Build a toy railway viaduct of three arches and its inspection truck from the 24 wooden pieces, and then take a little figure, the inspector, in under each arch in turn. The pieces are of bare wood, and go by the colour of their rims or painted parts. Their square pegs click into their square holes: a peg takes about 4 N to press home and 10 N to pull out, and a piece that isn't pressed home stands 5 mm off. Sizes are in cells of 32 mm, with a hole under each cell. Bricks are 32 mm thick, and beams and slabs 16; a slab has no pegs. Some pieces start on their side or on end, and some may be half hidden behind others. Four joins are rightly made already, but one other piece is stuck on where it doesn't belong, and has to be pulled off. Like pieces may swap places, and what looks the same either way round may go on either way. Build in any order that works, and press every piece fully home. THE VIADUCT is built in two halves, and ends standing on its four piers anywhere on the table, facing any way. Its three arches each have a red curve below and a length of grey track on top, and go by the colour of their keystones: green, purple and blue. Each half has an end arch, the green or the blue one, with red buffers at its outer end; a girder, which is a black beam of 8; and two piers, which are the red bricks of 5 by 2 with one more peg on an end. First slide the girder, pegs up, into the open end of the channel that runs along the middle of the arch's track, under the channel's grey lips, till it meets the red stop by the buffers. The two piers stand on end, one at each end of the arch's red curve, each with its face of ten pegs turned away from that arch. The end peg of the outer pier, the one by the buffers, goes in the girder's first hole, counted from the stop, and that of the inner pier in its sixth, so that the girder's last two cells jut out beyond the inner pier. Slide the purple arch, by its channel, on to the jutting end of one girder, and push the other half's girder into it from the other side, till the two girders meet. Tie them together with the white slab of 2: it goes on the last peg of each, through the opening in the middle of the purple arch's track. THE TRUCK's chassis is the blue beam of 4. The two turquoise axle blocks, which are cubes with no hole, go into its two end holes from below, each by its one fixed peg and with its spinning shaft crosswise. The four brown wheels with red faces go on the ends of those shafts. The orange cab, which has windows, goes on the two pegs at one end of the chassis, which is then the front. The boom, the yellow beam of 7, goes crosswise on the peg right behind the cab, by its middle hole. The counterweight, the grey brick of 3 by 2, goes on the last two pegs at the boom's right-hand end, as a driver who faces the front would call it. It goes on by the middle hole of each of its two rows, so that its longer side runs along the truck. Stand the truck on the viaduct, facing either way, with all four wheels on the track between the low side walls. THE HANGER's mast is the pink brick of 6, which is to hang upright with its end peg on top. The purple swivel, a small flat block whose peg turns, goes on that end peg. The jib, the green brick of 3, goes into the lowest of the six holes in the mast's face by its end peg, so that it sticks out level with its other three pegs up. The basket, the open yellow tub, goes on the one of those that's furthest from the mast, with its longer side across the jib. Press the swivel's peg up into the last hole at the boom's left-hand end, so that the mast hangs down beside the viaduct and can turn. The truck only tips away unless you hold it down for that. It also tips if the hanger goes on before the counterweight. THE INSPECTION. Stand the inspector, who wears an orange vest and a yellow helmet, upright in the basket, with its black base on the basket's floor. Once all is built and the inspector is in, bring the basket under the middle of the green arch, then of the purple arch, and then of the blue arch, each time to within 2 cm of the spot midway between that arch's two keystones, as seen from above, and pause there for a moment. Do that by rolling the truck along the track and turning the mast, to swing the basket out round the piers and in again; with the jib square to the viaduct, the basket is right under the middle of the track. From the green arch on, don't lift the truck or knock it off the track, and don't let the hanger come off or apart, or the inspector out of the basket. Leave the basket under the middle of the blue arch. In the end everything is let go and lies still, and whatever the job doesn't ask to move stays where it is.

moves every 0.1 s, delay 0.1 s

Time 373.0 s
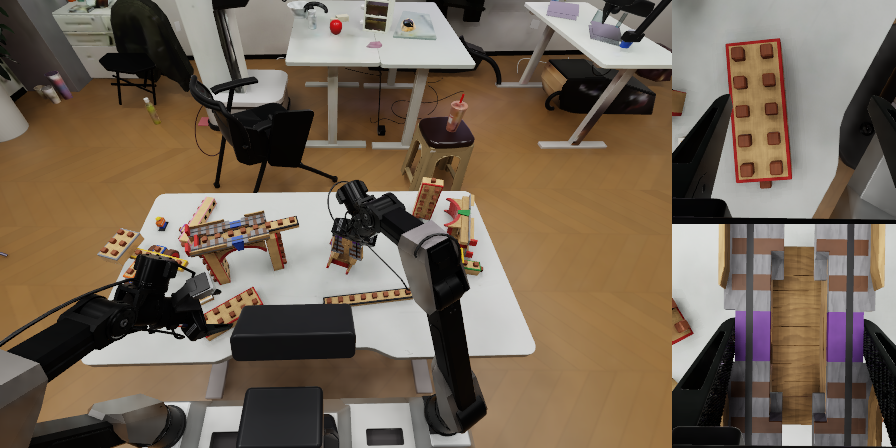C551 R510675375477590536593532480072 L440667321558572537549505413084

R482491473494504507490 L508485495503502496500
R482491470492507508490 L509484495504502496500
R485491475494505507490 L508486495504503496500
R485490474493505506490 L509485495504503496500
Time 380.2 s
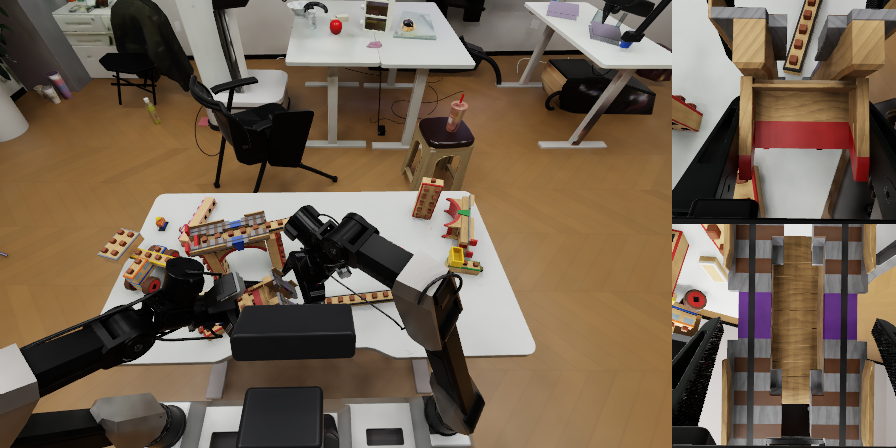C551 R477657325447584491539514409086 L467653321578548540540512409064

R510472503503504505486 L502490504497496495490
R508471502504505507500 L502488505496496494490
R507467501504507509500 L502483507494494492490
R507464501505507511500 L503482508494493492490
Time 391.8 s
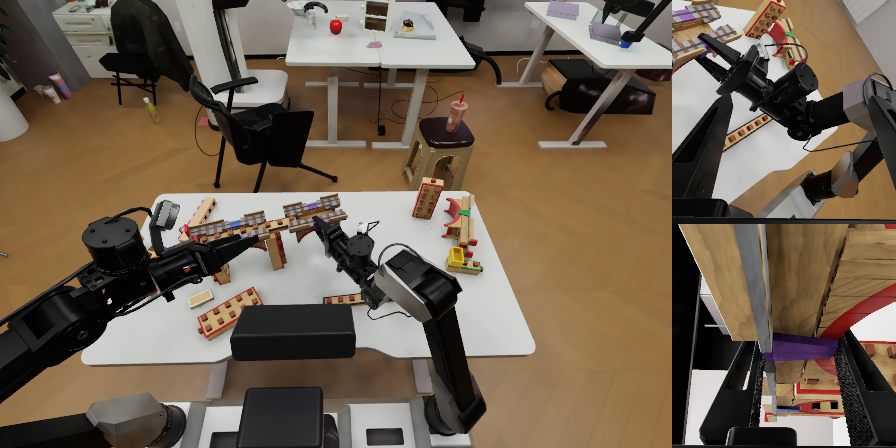C551 R488659380438499579501600502038 L464610330573519566560437451083

R498502499
R499502499
R499502500
R499502500
R499502499
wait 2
R494501498
R488501497499499500490
R482500495
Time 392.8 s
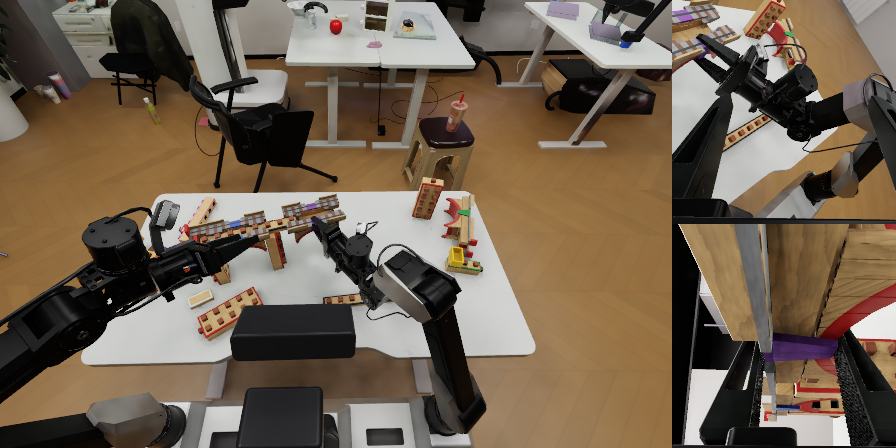C551 R486660379438499578501600502038 L464610330573519566560437451083

R482500496500498500490
R483500496
R485500496500501500490
R487500496
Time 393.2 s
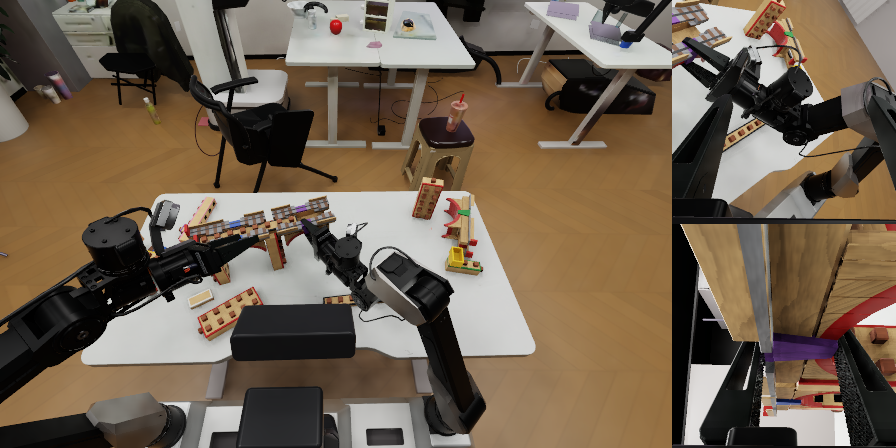C551 R480660377437499577501600502038 L464610330573519566560437451083

R489500497500501500490
R491500497
R492500497
R493500496
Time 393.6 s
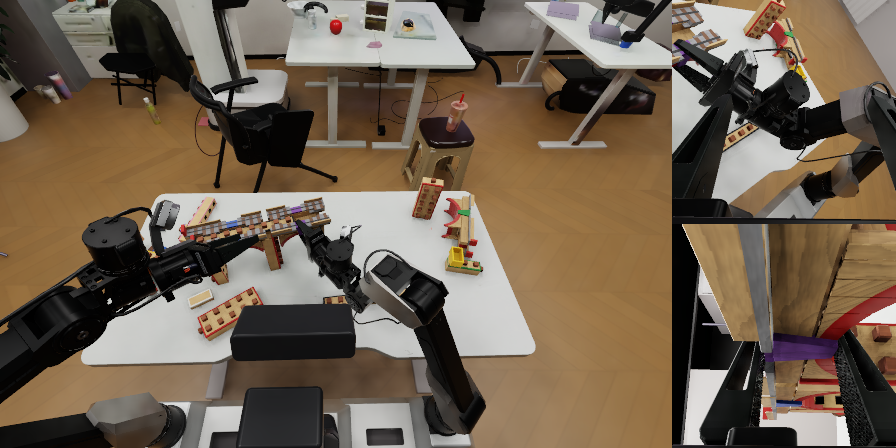C551 R477660376438499579501600502038 L464610330573519566560437451083

R493500496500498500490
R492500495500497500490
R496500498500498500490
R499500500500500500490
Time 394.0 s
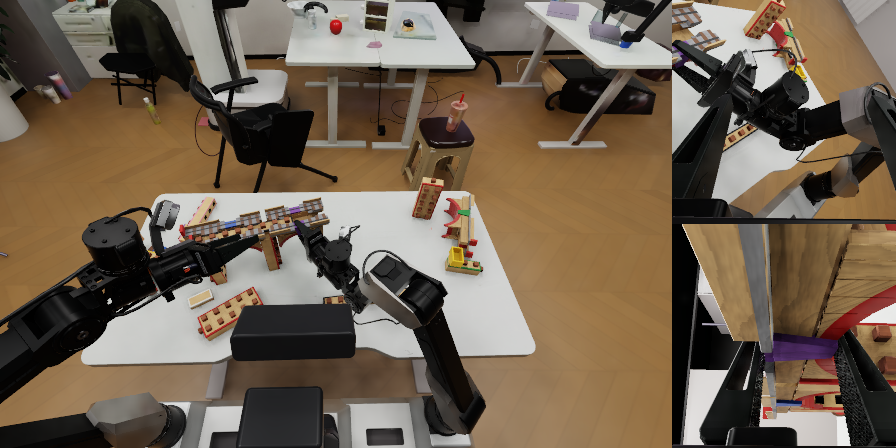C551 R476660376438500579501600501038 L464610330573519566560437451083

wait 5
R500500500
R501500500500499499490
R502500500
R502500501501498499490
R499500499498499498490
R496499497496499498490
R496500497499500499490
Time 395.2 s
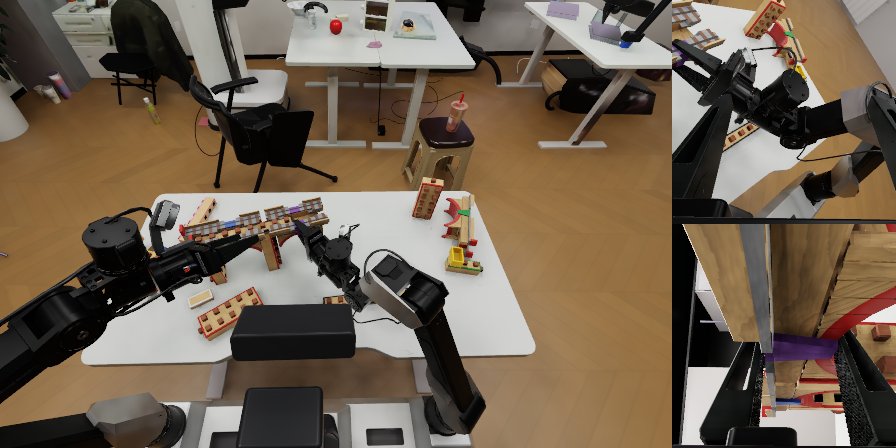C551 R476659376438502578503600499038 L464610330573519566560437451083

R496502498503499501490
R497503499505499501490
R499503501505500501490
R499501500502500500490
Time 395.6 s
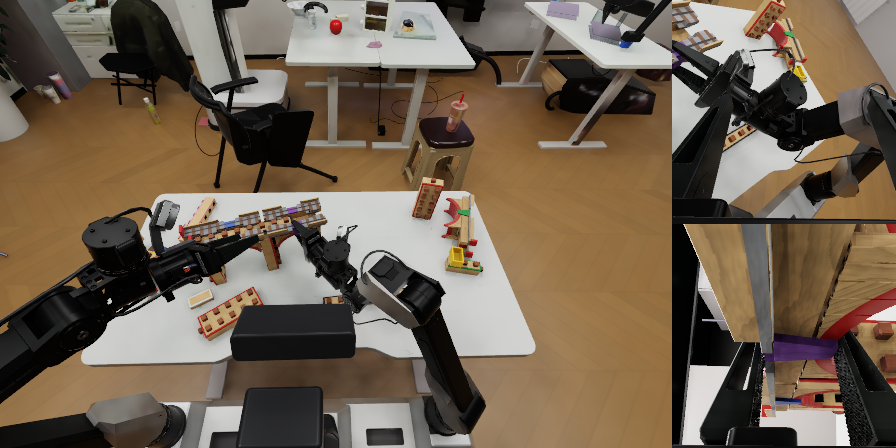C551 R474660376437498578501600504038 L464610330573519566560437451083

R499500499498500499490
R498498498496500498490
R498498498495500498490
R498500498498500500490
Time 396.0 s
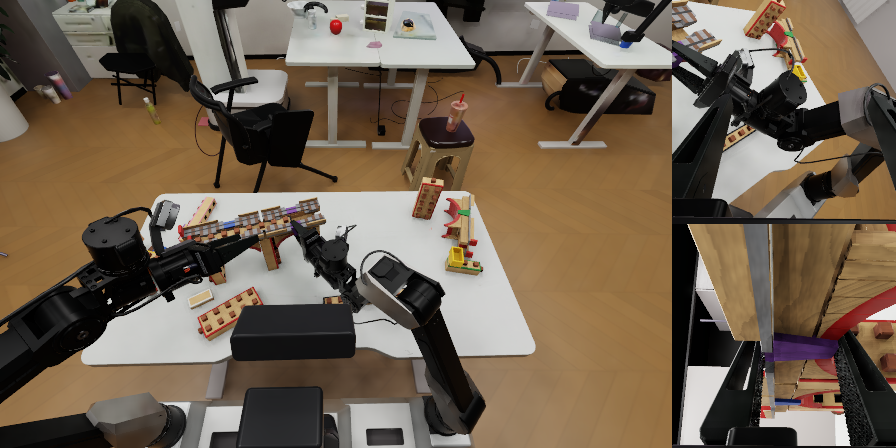C551 R474659376437500578502600501038 L464610330573519566560437451083

R497502497502499501490
R496501497
R495500497
R495500496
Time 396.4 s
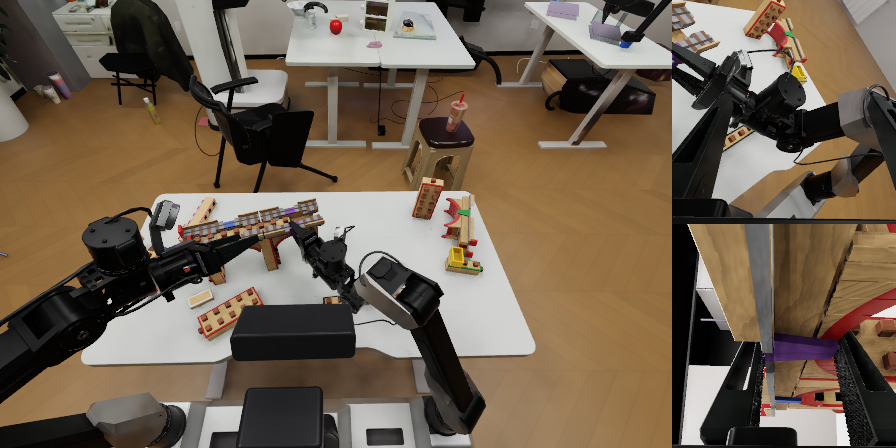C551 R473660375437499578502600502038 L464610330573519566560437451083

R494500495
R498500498500500500490
R501500501500501499490
R503500502
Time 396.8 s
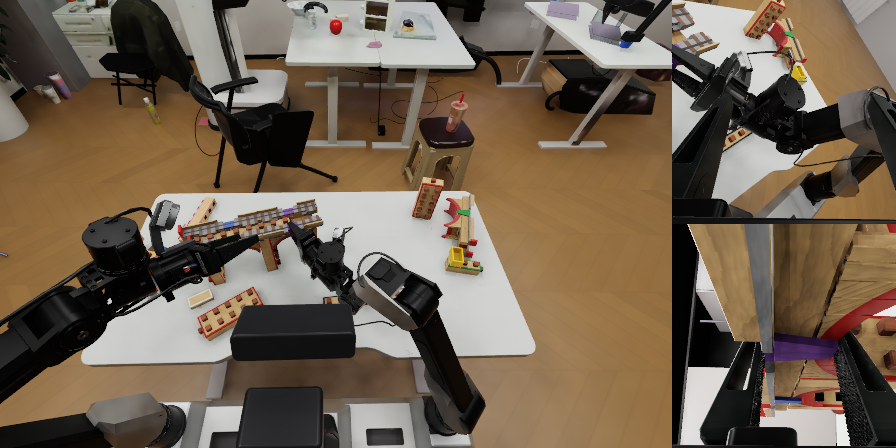C551 R472660375438500578502600502038 L464610330573519566560437451083

R503500501
R503501501
R503501501
R503501501
R503501502
R503501502
R502501502
R502500501
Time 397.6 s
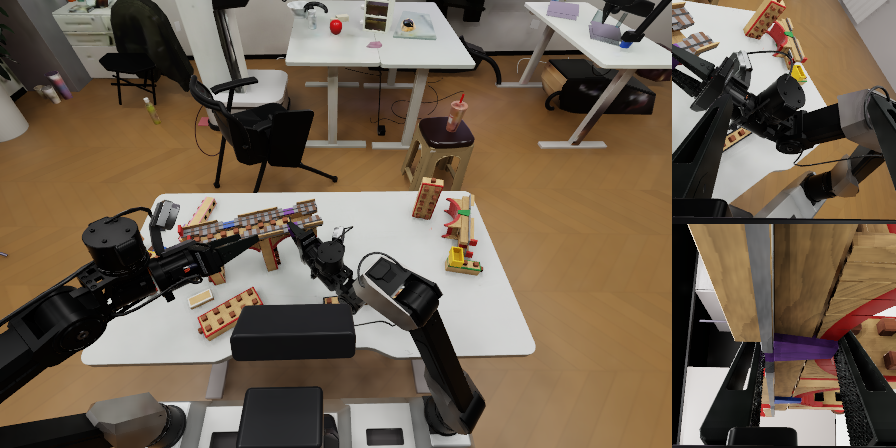C551 R472660375438500578502600502038 L464610330573519566560437451083

R502500501
R502500501
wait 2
R500500500500501500521
R500500500500501500521
R501500501499501501518
hold
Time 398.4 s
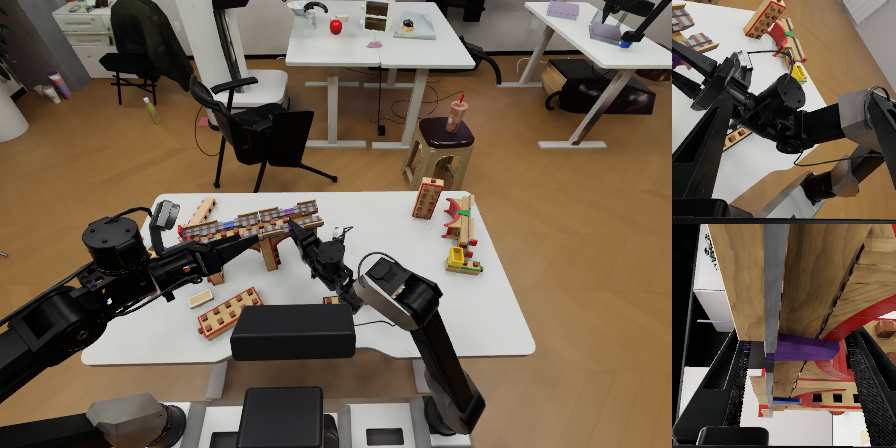C551 R472660375438500579503600503056 L464610330573519566560437451083

hold
hold
hold
R504500495 L500507499495499500470
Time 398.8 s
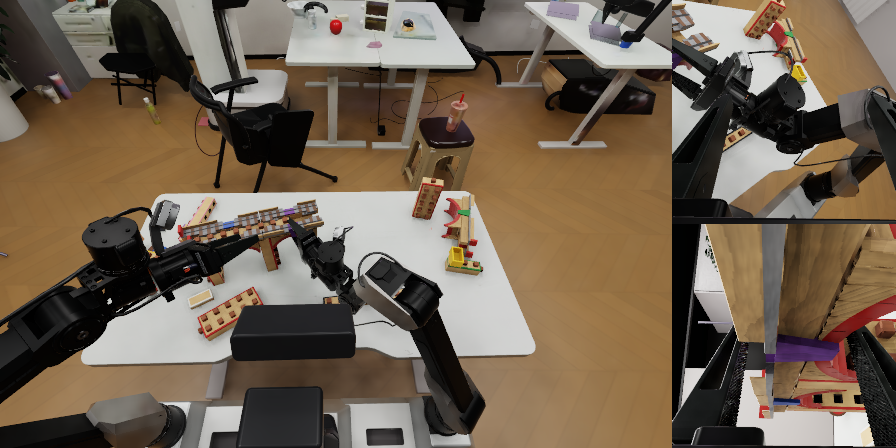C551 R472660375438500579503600503058 L464610330573519566560437451083

R507500489 L499514499491498499470
R512499483501500499500 L498523498486497498483
R515498479 L497529497482496498500
R524498487500500494527 L497530497481495499500
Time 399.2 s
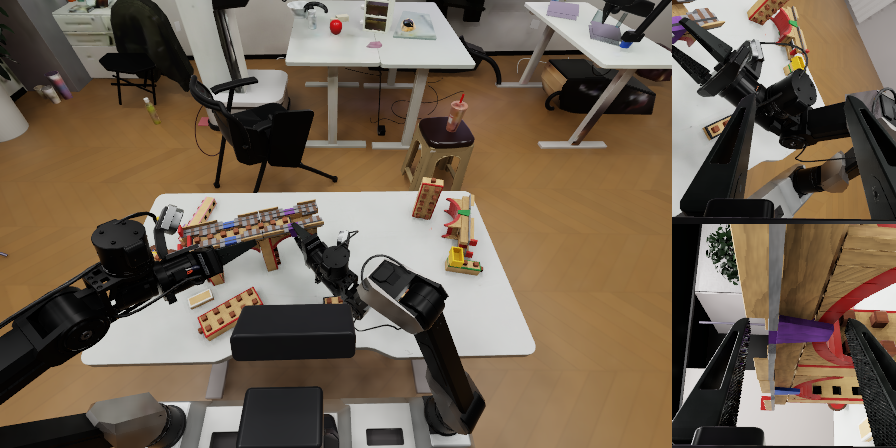C551 R476659371439500579503600503058 L463616330572527564560429463054

R531498497499500489527 L497528497481495498500
R537496509498502487515 L498527498482495498500
R539496514498502486500 L498527499482494499500
R524496510499501492500 L499517500489497499500
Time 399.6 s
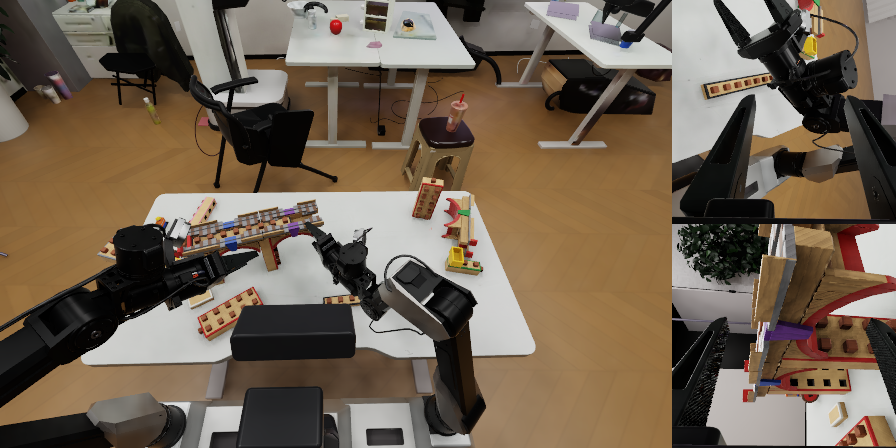C551 R487660371439511579519598501084 L462626328569540561558419488054

R524496511499502493500 L501516501489497499500
R528500512498501488500 L502518501484494498500
R524498511499502492500 L502514501489496499500
R524496511499502493500 L504512503490497499500
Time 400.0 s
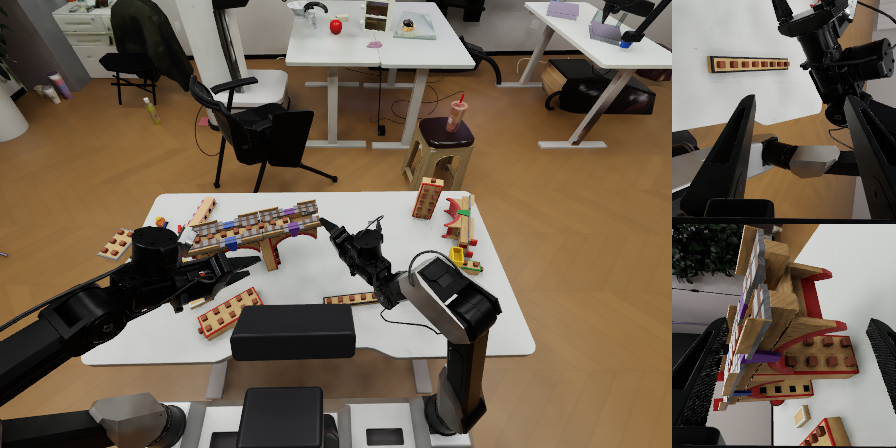C551 R498660375443521580532595498085 L462633329566549557555417507054

R527502511497500488500 L506514504485494498500
R536502516497502486500 L508517505482493498500
R536499517498503486500 L509518506483493498500
R535501516497502486500 L510517506483493498500
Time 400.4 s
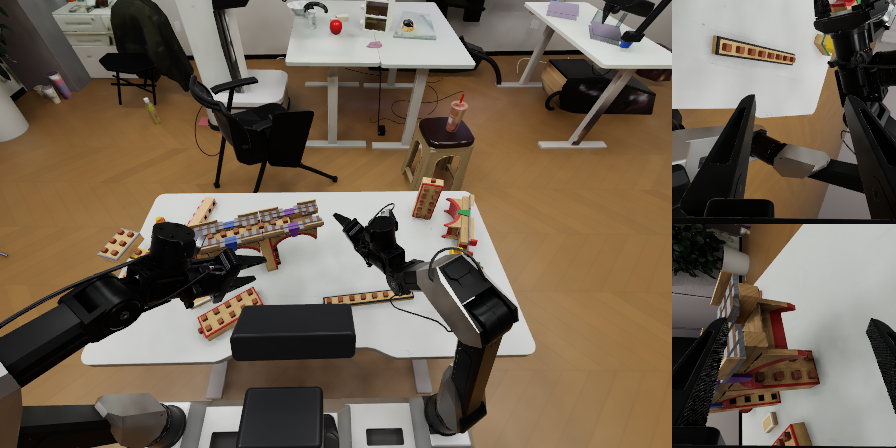C551 R510662381450535579551586495085 L464639331563558551549419532054

R535502516497502486500 L511517505483493498500
R536502517498502486500 L513518505483493499500
R536502516497502487500 L514519504482493499500
R536503516497502487500 L516520503482493499500
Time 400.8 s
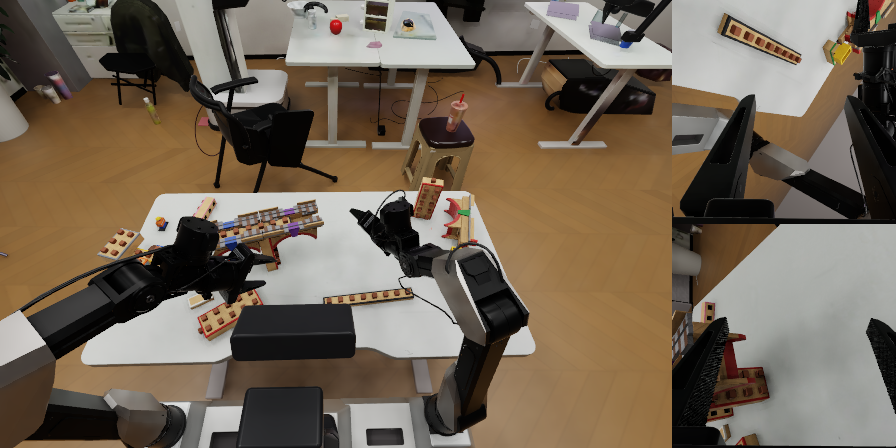C551 R524663387460547579568573491085 L469646333560568542541429557054

R536504517497502486500 L516522502483493499500
R535505517496502486500 L518524501483492499500
R536505517496502486500 L519526500483492499500
R536505516497502486500 L521527499484493499500
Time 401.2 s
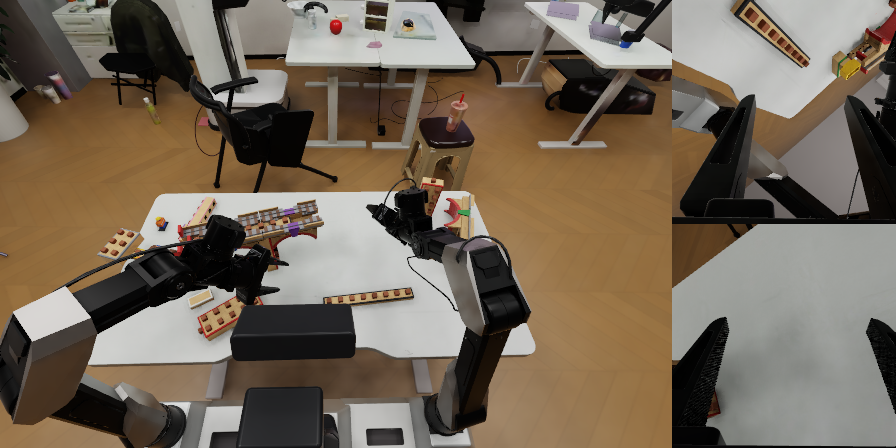C551 R537665393471557577581557488085 L475655334558575532530445578054

R536505516497502486500 L521527498483492500500
R536506516497502486500 L522527498484492500500
R536506517497502486500 L523527498484492501500
R536506516496502486500 L525527500484491501500
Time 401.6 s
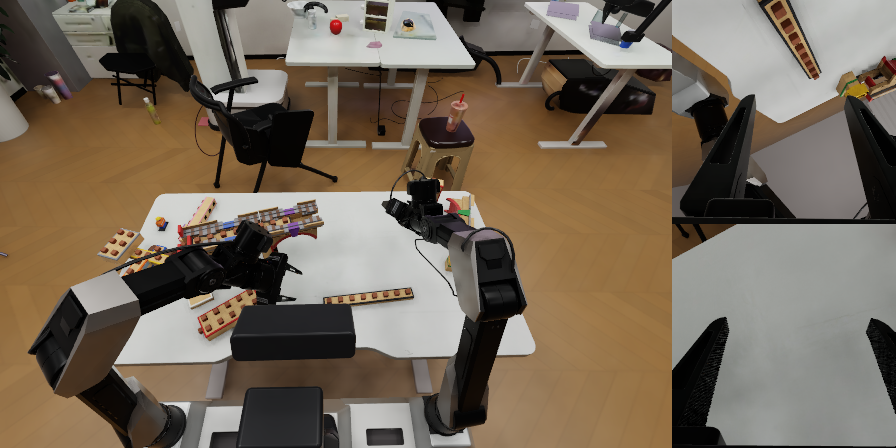C551 R549667399484564575590541485085 L482665333555580522519462590054

R536505516496502486500 L527526503485490501500
R534505516497502486500 L528526505486489501500
R533505516497502487500 L530524507487489501500
R522504511498501492500 L522517506492494501500
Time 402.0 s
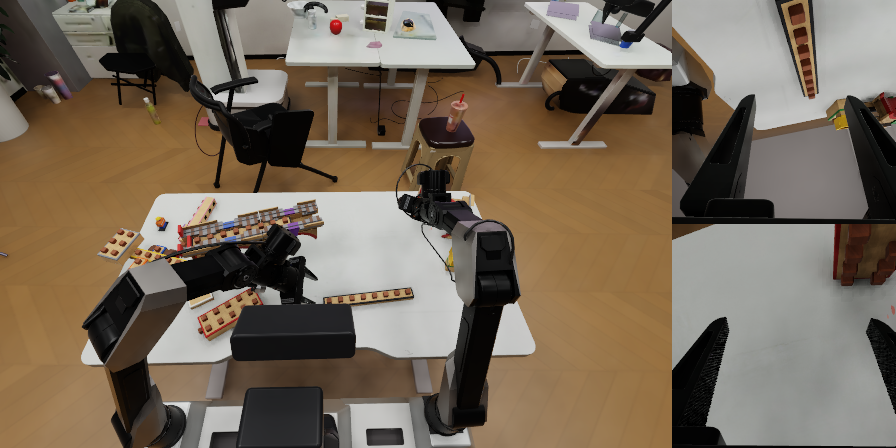C551 R562669405499568573596520482085 L492674336553584513503483598054

R519503510499501493500 L520515506494495500500
R519504509498501492500 L519515506493493500500
R519503509498501493500 L520514506494494500500
R516504507498501494500 L516514505495495501500
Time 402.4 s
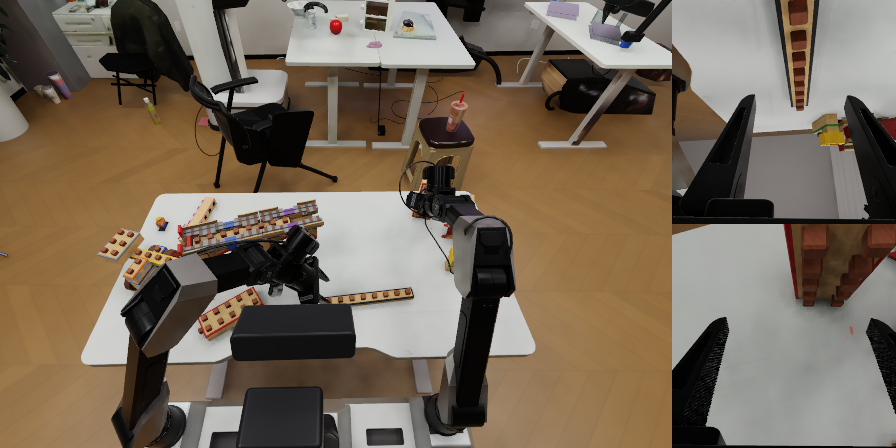C551 R570670409508569572598509480085 L499680339552585509493493600054

R510502505499500497500 L509508502497497501500
R506503505500500498500 L508506501498499500500
R506504505 L507507501498499500500
R505505505499500498500 L508507501499498500500
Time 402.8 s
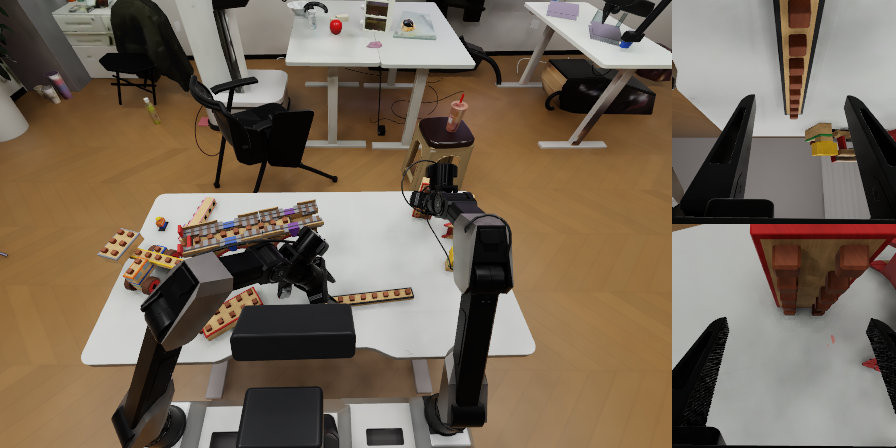C551 R573671411512570571598504480085 L503684340551586508489498599054

R506504505 L507508500
R505503504500500498500 L507506500499499500500
R505503504 L507505502
R505504504500500498500 L506506502499499500500
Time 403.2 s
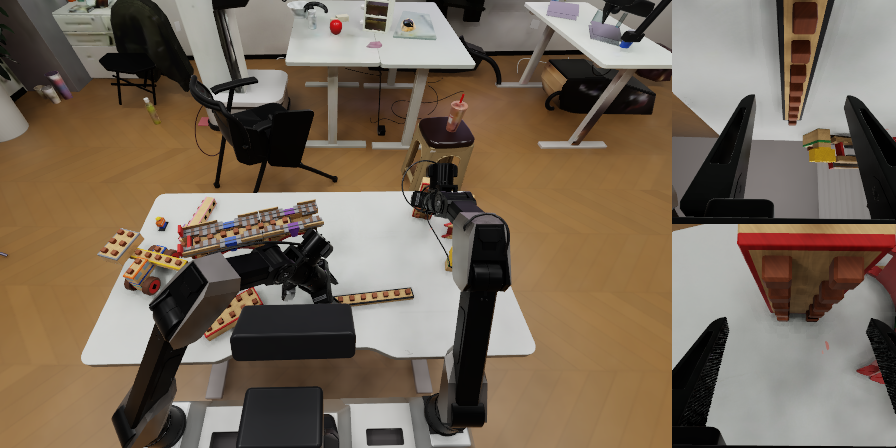C551 R575672412513570570598502480085 L505687340551586507487500599054

R505504503 L505505500
R503502502 L503502500
R502500502 L503500500
R501500502 L502499500
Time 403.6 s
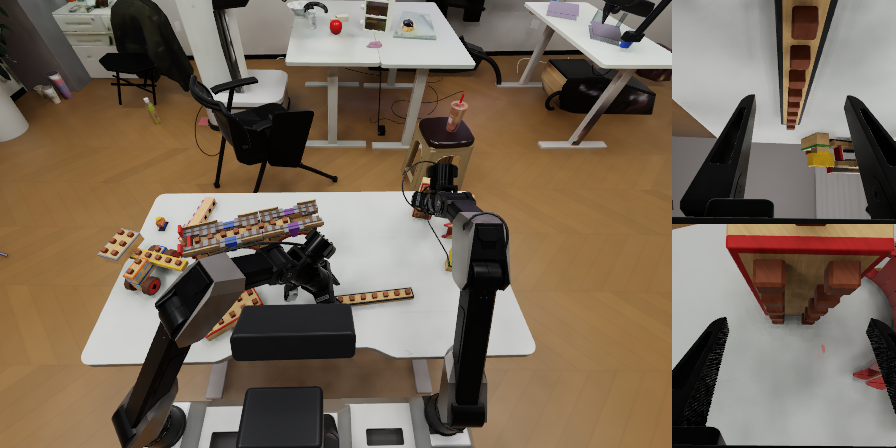C551 R576673413514570570598501479085 L506688340550586506486501599054

hold
hold
hold
hold
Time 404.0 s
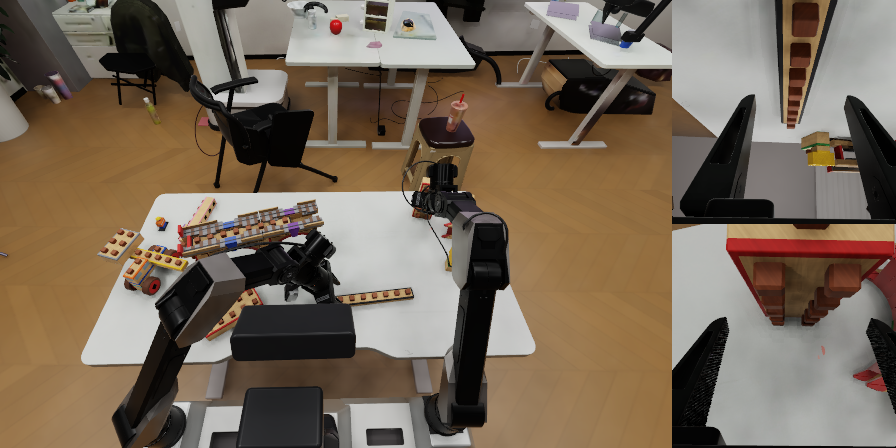C551 R576673414514570570598501480085 L506688340550586506486501599054

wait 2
R501504504499501500500 L504506501
R502508508 L507511501
R503515511 L509517501
R503516511 L509518501500500502500
R503513510499501501500 L507515500
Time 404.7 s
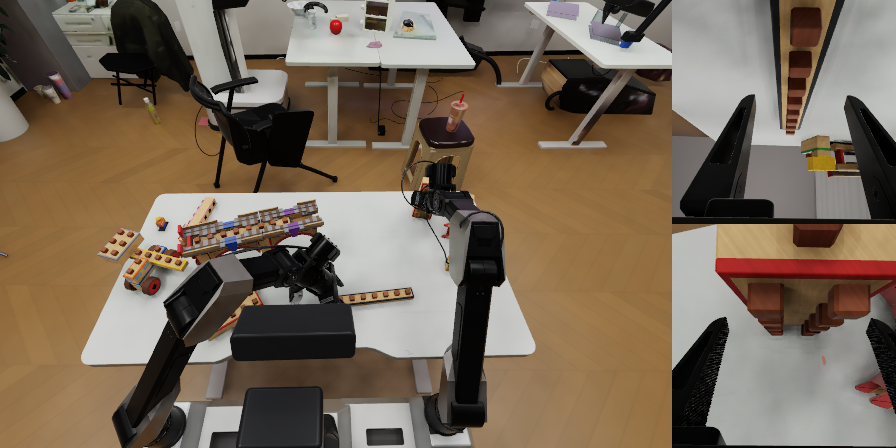C551 R577677417515570570598500479085 L509692341550586507486501599054

R502509509 L507512500
R501507508 L505509501
R501507506 L504508501
R501507505 L504507500
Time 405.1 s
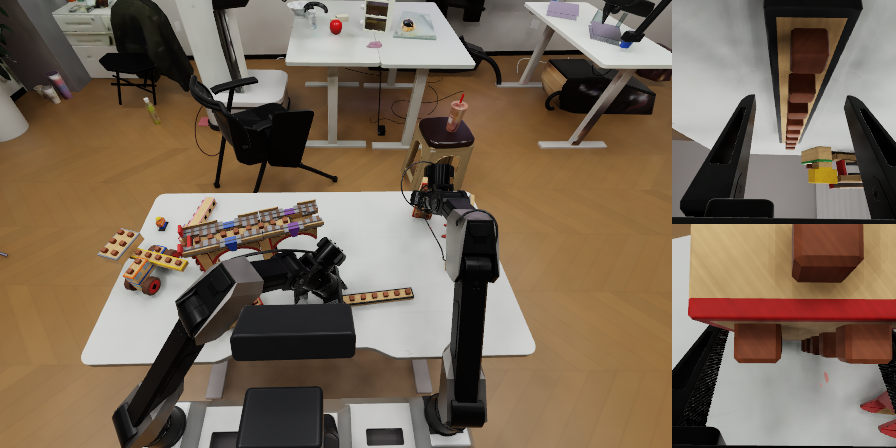C551 R578680421516570570598500478085 L512697341549587506486500599054

R501505503 L504506500
R501505503 L503506500
R500505504 L503506500
R500505504 L503505500
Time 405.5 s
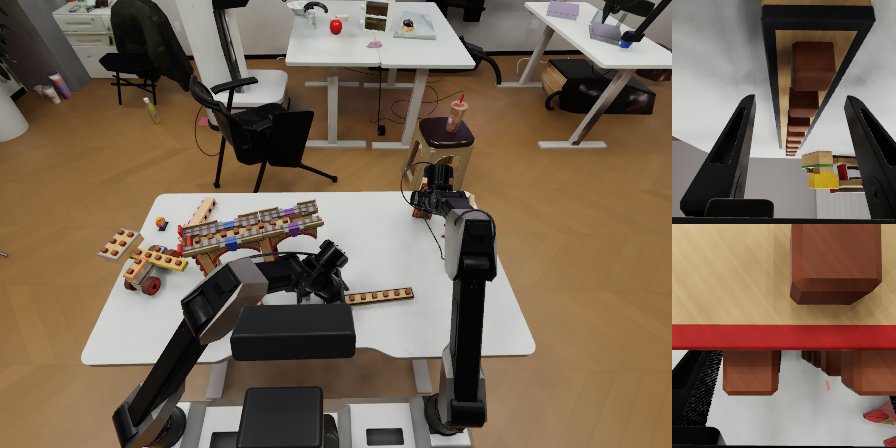C551 R578682422516570569598500478085 L513699342549587507486500599054

R500504502500500501460 L502503500500500500460
R499502500500500501460 L501501500500500500460
R499500499500500500460 L500500500500500500461
R499499500500500500460 L500500500500500500470
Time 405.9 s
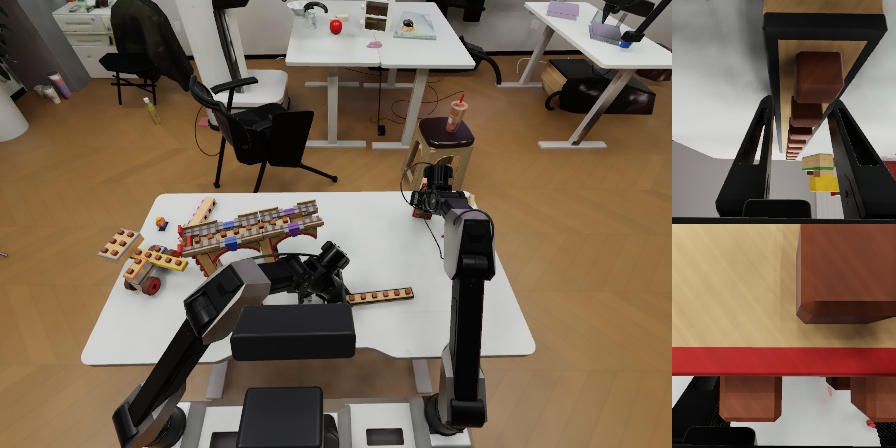C551 R579683423515570569598500478063 L514700342549587506486500599031

R499500500500499500460 L500500500500500500470
R499500499500499500460 L500500500500500500470
hold
hold
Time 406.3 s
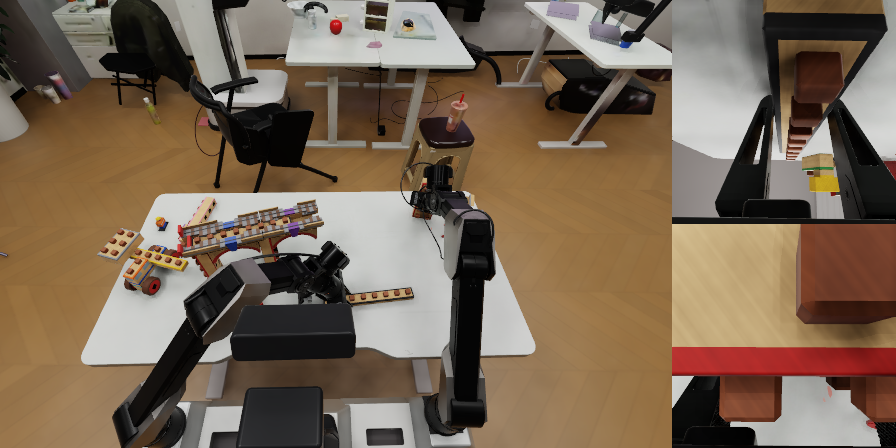C551 R579683423515570570598500478063 L514700342549587506486500599031

hold
hold
R500492500 L500496500
R500483500 L500492500
R489477495501494500490 L500486500
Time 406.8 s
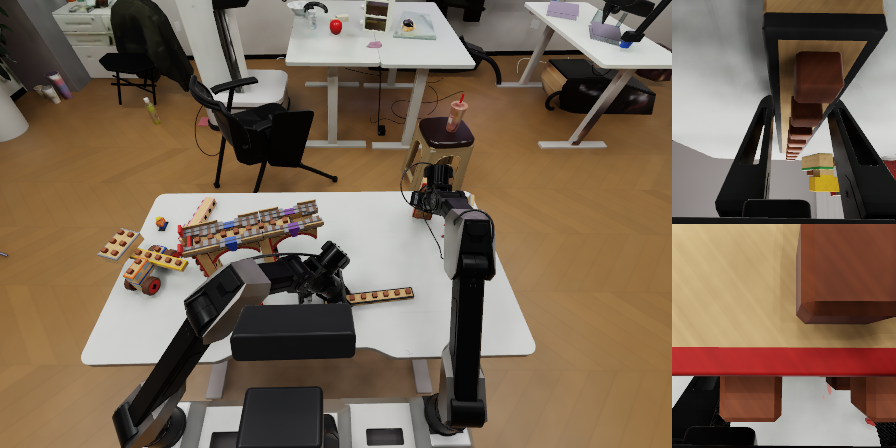C551 R578683422515572568598500479063 L514700342549587506486500599031

R479472490503489500490 L500481500
R472477483503486500490 L497479500502501499490
R467485481503484500490 L493480499
R476493485501488500490 L493486498
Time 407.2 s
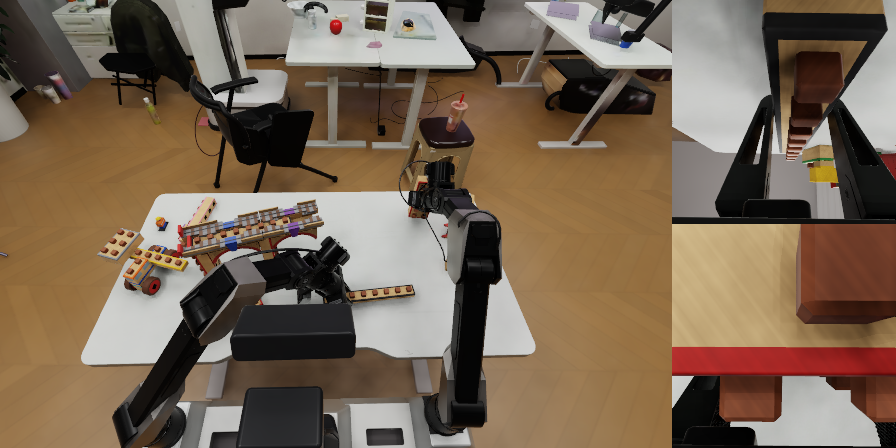C551 R571676417504571570600500494063 L513695341549587507487500599031

R476496485501489500490 L488488496501502501490
R472495483502486500490 L483489495502503502490
R476493485502488500490 L485490496
R475492486502488500490 L484489496502502501490
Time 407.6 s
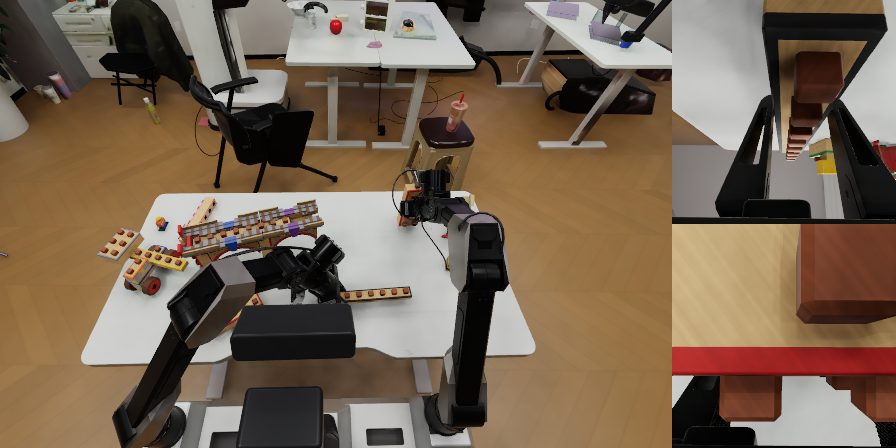C551 R561677410491572569599500513063 L509691339548587507490498599031

R471493484502485500490 L480491494502503502490
R476493486502488501490 L483491496
R475493485502488501490 L483490496502502501490
R471493483502486500490 L481491495503503502490
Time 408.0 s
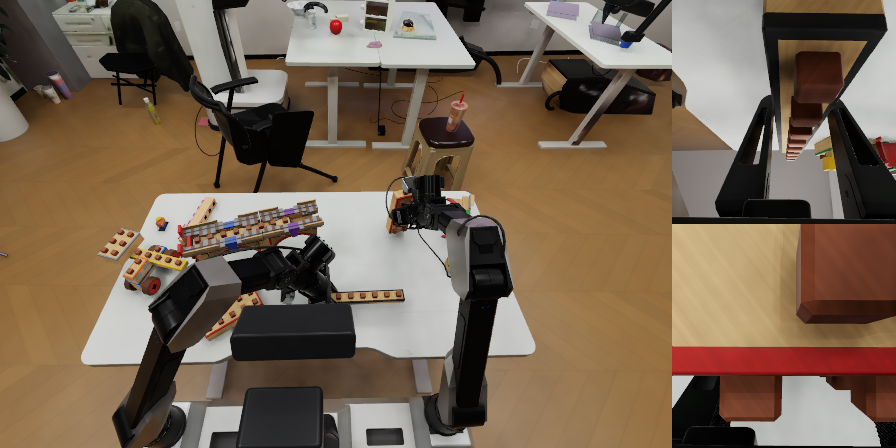C551 R552677403478572566595501530063 L503688337547588507493495600031

R476493486502489500490 L484491496
R474493486502488500490 L483491495501502501490
R471494483502485500490 L480491494502503502490
R476494486502488501490 L483492496
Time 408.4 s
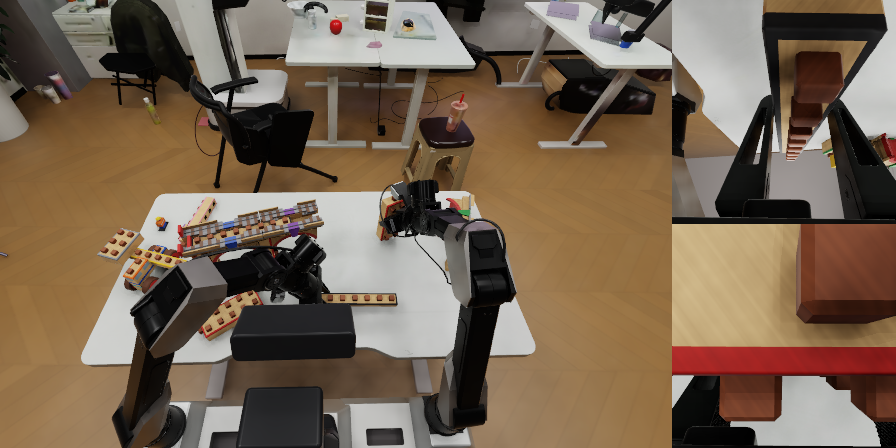C551 R543677396467572561588500547063 L497685335545589508497492600031

R475494485502488501490 L484490496502502501490
R471494483502485500490 L481491494502503502490
R475494486501488500490 L483491495
R474494485501488501490 L483491495502502501490
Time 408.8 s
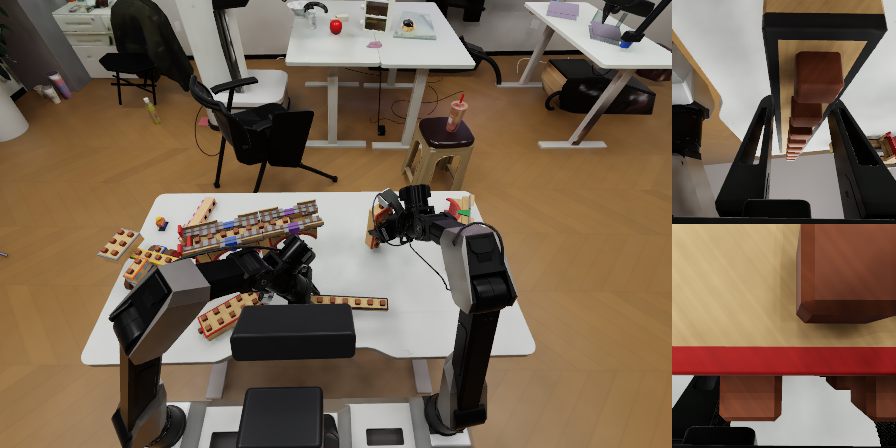C551 R533677389456572554578501563063 L491682332543590509501490599031

R471494482502485501490 L481491494503503502490
R476494485502488500490 L484492496
R475495485501488500490 L484491495501502501490
R471495482501486501490 L480491494502503502490
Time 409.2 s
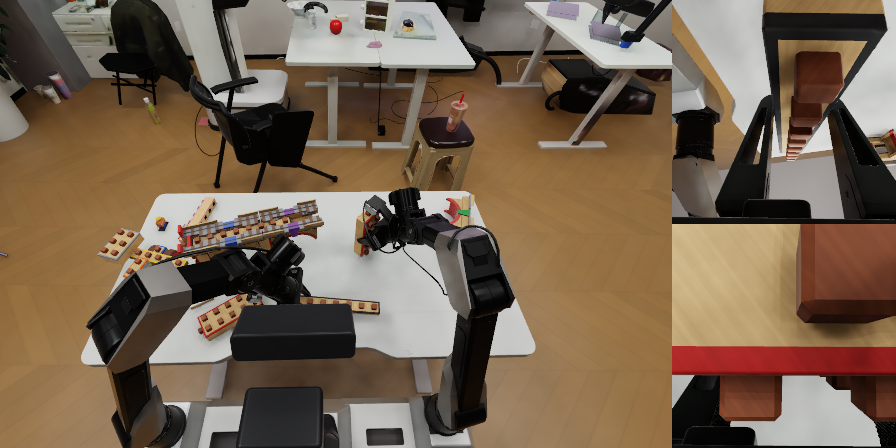C551 R523676381446572544564501577063 L485679330541591510506486599031

R475494486501488501490 L483492495
R474494485502487501490 L484491495502501501490
R471494483502485501490 L481492494502503502490
R475495485501488501490 L483492495
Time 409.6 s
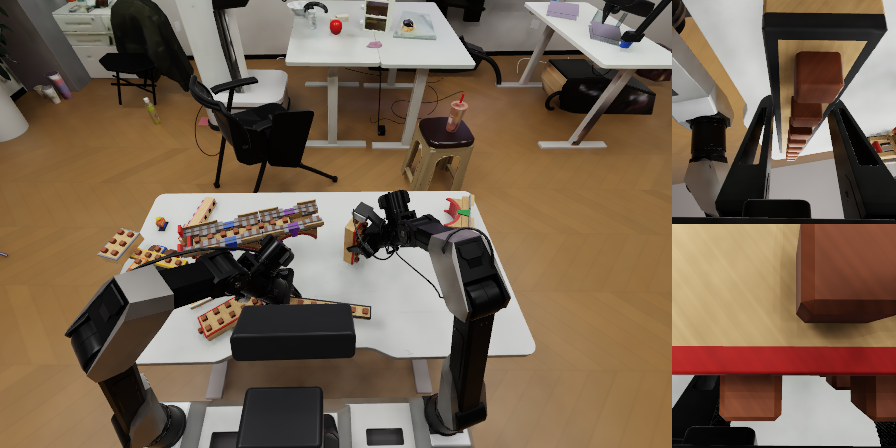C551 R513676373438571533548501588063 L479676327539591511510484598031

R473495485501488501490 L483491495502501501490
R470496483501485500490 L481491494502503501490
R474496485501488500490 L484492494
R474496485501488501490 L483492495501501501490
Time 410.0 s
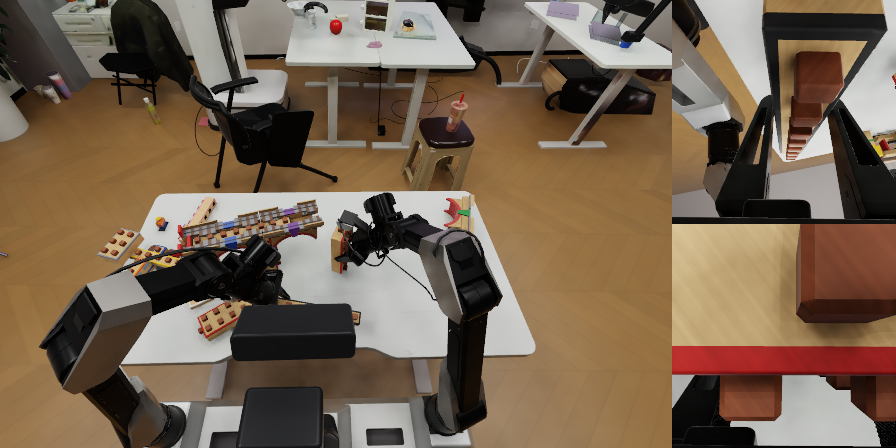C551 R503676366434572522533501595063 L473673325538592513513481597031

R471495482501485501490 L481492493502503502490
R475496486501488501490 L484492495
R473496485501487501490 L484491495502501501490
R470496482501485501490 L481492494502503502490
